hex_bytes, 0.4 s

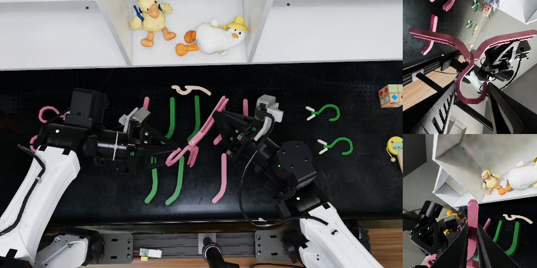R 46 669 206, -72 10 69, 54 70 47, 11. L -60 691 131, 96 27 -8, 28 -86 43, 46. Camera 891, 1 97 24, 100 -1 0

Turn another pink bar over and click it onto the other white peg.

7FC81780B7E97F180AFFF81B8037FD817810812FFF
